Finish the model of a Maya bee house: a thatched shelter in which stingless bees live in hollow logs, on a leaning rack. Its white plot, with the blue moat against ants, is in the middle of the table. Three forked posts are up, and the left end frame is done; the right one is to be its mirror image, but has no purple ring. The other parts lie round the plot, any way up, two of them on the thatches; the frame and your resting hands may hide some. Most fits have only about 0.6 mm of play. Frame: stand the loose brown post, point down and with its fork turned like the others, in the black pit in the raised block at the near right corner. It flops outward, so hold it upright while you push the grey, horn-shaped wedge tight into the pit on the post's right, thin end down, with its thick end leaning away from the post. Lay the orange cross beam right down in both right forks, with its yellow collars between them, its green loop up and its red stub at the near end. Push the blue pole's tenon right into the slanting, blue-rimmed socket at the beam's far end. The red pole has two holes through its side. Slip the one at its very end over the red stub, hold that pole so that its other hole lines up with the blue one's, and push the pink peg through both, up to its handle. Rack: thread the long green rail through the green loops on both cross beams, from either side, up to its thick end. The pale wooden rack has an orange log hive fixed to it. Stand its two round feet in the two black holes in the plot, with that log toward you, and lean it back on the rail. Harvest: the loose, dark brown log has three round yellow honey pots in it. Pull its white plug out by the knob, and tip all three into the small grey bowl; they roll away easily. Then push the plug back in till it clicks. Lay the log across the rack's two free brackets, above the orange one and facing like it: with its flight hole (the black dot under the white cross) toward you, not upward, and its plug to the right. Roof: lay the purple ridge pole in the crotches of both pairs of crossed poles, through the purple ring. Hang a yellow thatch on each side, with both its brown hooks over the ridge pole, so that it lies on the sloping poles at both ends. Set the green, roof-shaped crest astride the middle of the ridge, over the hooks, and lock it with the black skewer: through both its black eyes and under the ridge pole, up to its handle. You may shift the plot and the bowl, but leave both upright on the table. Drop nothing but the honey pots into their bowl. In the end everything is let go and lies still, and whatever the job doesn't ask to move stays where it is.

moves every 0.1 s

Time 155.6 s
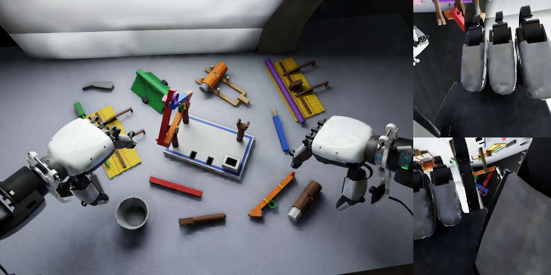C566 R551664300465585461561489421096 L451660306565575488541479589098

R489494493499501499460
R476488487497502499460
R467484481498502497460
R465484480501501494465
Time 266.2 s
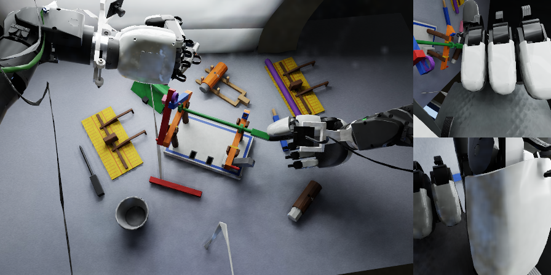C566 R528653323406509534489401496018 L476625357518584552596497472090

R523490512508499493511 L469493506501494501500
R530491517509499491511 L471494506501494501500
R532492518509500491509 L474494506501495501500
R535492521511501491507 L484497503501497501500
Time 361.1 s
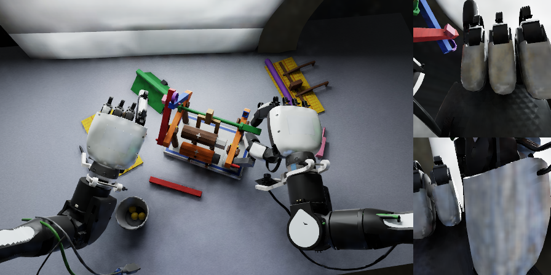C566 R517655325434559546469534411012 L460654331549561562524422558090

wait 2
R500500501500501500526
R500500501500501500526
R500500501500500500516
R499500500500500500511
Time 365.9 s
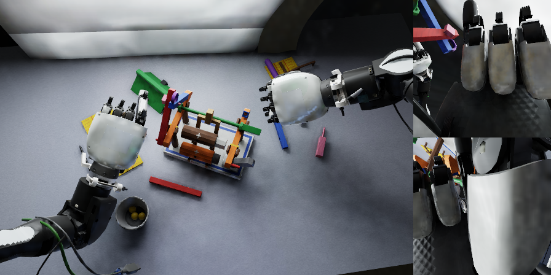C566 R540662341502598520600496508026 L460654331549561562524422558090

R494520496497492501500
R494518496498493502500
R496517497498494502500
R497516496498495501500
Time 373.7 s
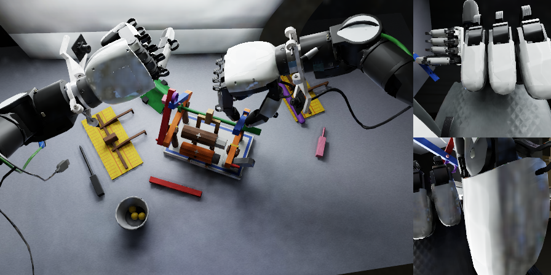C566 R512644325480583447595502468010 L467620351540563566585447499090

R501505503
R502506504
R501506503
R501505504
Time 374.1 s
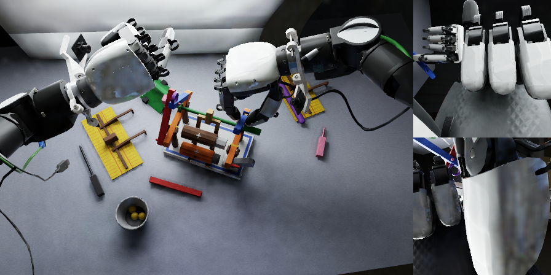C566 R513646326480583448594502467010 L467620351540563566585447499090

R501505504
R501506505
R502507505
R502507503
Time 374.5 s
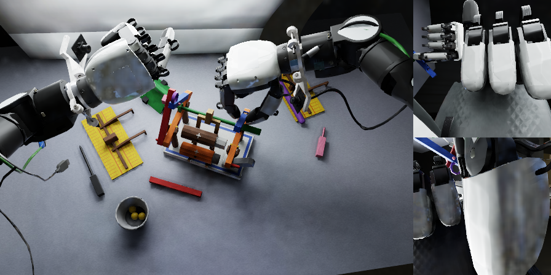C566 R513646327479582446595503467010 L467620351540563566585447499090

R502507503
R501507503
R501506503502501498495
R501506503502501498495
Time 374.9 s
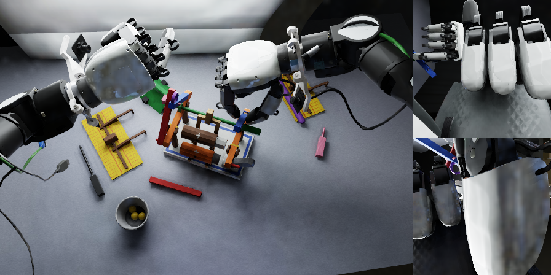C566 R512646327478582446595504468010 L467620351540563566585447499090

R502507503502501498495
R502506502
hold
hold
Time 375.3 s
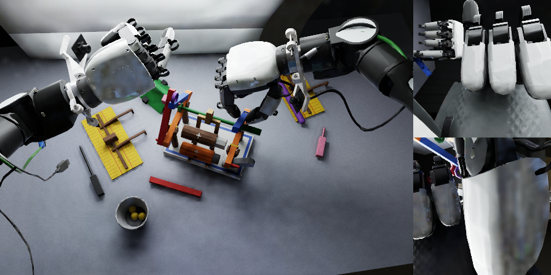C566 R513648328479583448594503466010 L467620351540563566585447499090

hold
R501501501
R501502502
R502504504
R502505504
R502506505
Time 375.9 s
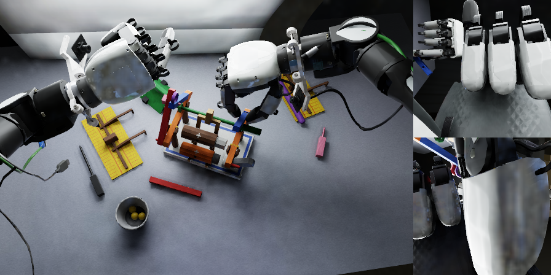C566 R513648329479582447594503467010 L467620351540563566585447499090

R503508506
R502507505
R502506504
R502506504
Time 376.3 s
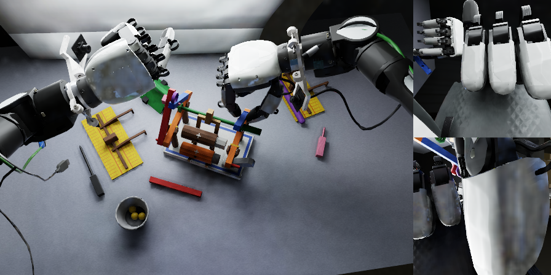C566 R513649329478582446594504467010 L467620351540563566585447499090

R502506504
R502506504
R502505504
R502505503
R501505503
R501504503
R501504503
R502505503
R502505503
R501504503
R501504503
R501504503
R501504503
R501501501500497499495
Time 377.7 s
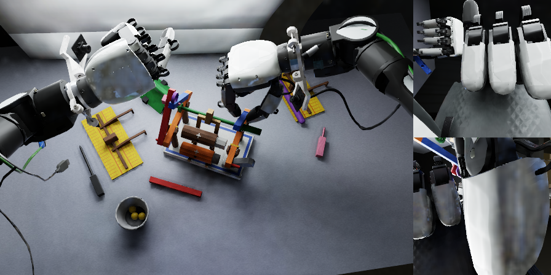C566 R513649329479581446595504468010 L467620351540563566585447499090

R500497501499494499495
R500500502498496499496
R501503502496499500496
R502503503500500500496
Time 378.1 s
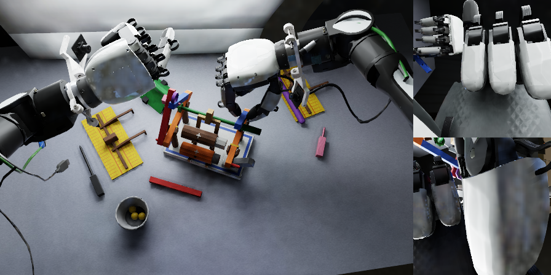C566 R514649330481580444596502472010 L467620351540563566585447499090

R502501503505500499496
R502503502503500499496
R503505503499500499496
R502506503
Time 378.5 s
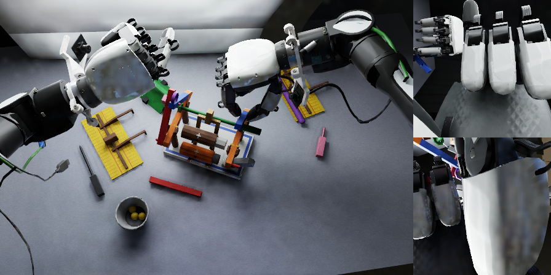C566 R514649330481581444596503473010 L467620351540563566585447499090

R502506504
R502506504
R502506504
R502506503
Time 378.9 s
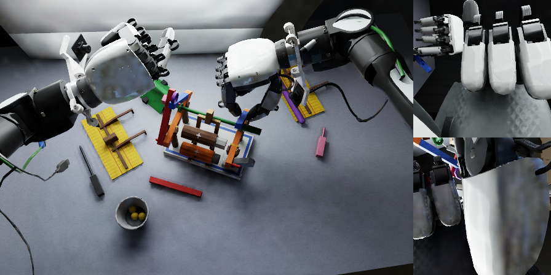C566 R514649330482580443596503474010 L467620351540563566585447499090

R502506503
R502506503
R502506503
R502506504
R502506504
R502506503
R502506503
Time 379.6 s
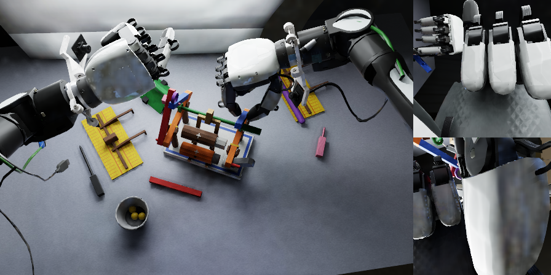C566 R514649330482580443596503474010 L467620351540563566585447499090

R502506503
R502506503
R502506503
R502502502
R501498501502502499496
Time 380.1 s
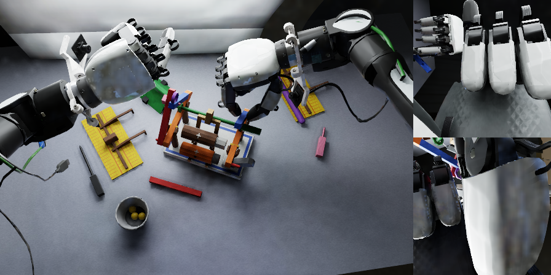C566 R513649330481580443596503473010 L467620351540563566585447499090

R501498501
R502499501
R502499501
R502499502
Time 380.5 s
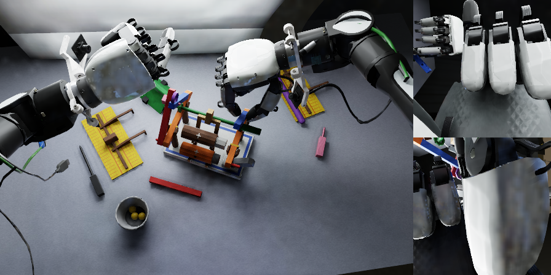C566 R513649330481581444596503472010 L467620351540563566585447499090

R502499502
R502499501
R502499501
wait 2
R500500500500500500518
R500500501500500500518
R499500500500500500513
R497496497498500501507
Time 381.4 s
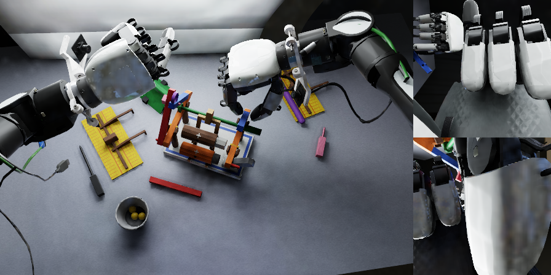C566 R515652332483583447596500471015 L467620351540563566585447499090

R496494496498499502506
R497495497499499502505
R497497498
R499492502 L501497491497495499460
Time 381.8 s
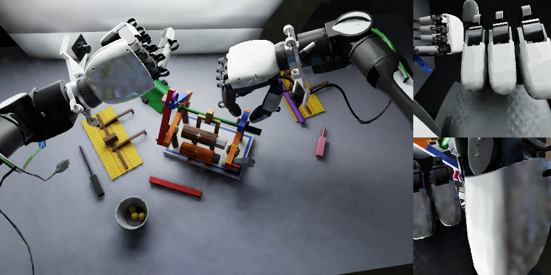C566 R514651330483582445596501472016 L467621351539564566585447501087

R501488506 L502494481493490497460
R503483511 L505493472490487495460
R505481514 L504494470489484495465
R502487510 L505501469487483496478
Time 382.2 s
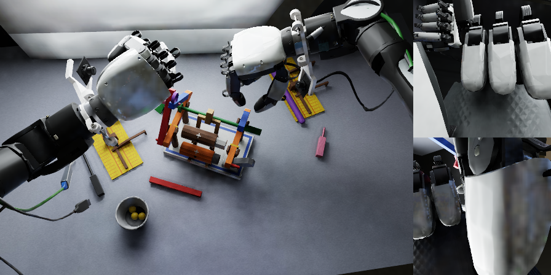C566 R516644334482582445596502471016 L470619341531569565580444522037

R499494505 L507506467486484496490
L507514466484486497500
L508518465483488498500
L506513477488493499500
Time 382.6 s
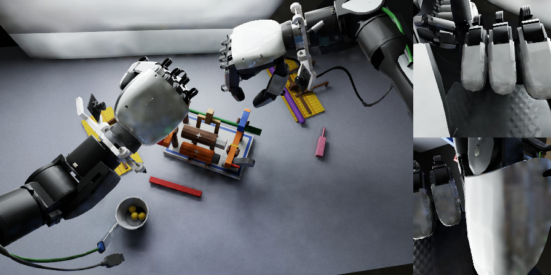C566 R515643335482582446596502471016 L474624329521580557573449545032

L507514477488495498500
L506517475488493499500
L506515477488494498500
L509518476487495498500
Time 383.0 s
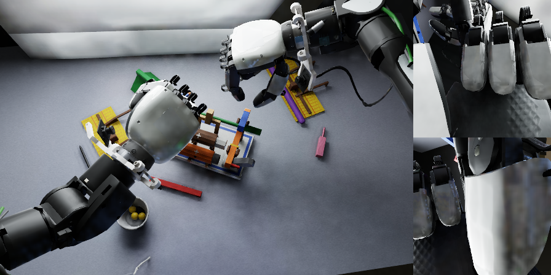C566 R515643335482582446596502471016 L476629321517586547568455558032

L508522475486494499500
L508522476487495498500
L510524474486495498500
L507526474485492498500
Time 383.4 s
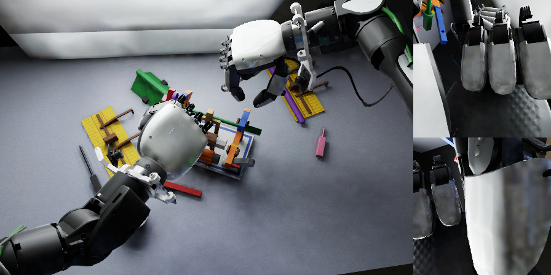C566 R515643335482582446596502471017 L477637313514593534563466570032

L507520480488494497500
L506523481487494498500
L503527481486491499500
L504521484489493498500
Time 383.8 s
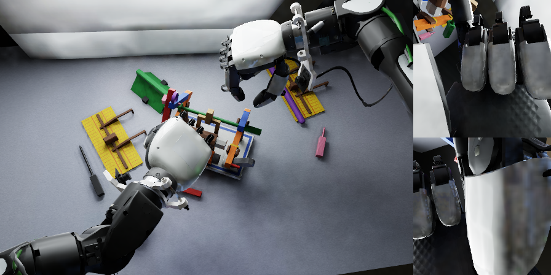C566 R515643335482582446596502471017 L479647306513597519554477581032

L504524486489492498500
L501530487487490500500
L501523490490492500500
L503524492491492498500
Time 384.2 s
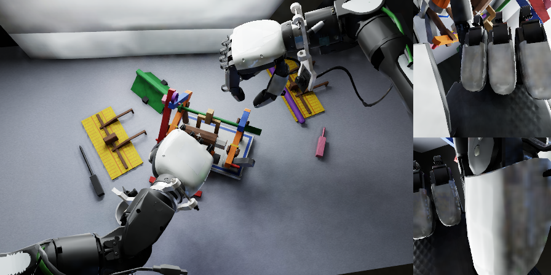C566 R515643335482582446596502471017 L479656302513599507544488589032

L502526495490491498500
L502524496491492499500
L503520497493494498500
L503518499495495498500
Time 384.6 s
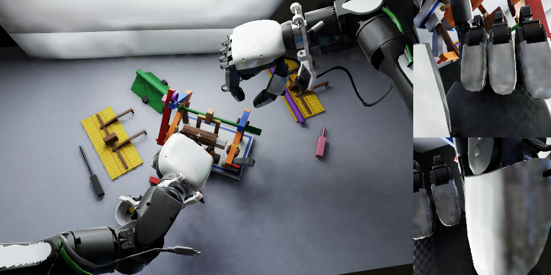C566 R515643335482582446596502471017 L480664300515599498535497594032

L501517500496495499500
L501514501497496500500
L502510500498498500500
L502508500
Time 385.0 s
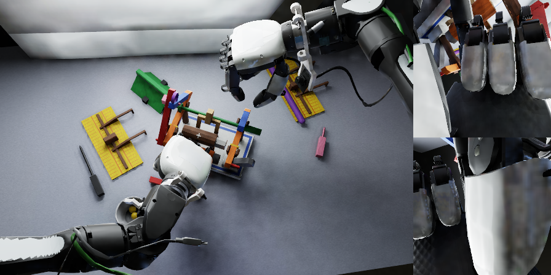C566 R515643335482582446596502471017 L480669300516599495531500595032

L501508500
L501508501
L501508501
L501507500
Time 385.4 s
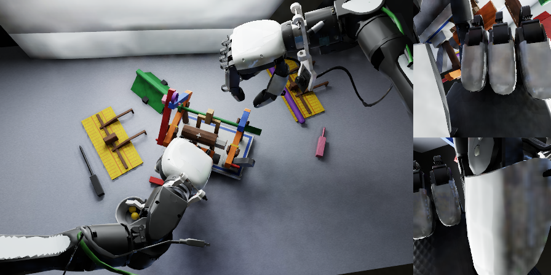C566 R515643335482582446596502471017 L480672300516599494531500595032

L501504500
hold
hold
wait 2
L500505501
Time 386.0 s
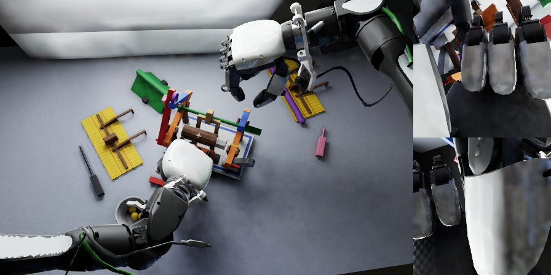C566 R515643335482582446596502471017 L480673301516599495531500595031

L501511501
L500516500500499500500
L501517499
L501513499
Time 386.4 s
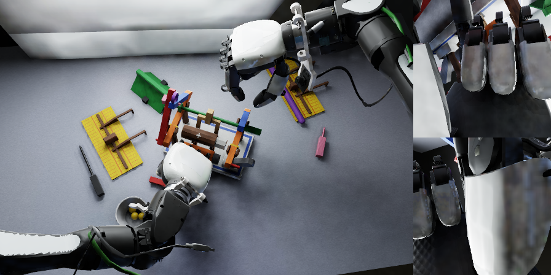C566 R515643335482582446596502471017 L480678301517598495529500596031

L502510500
L502506498500500500470
L501506497500500500470
L500506495500501500483
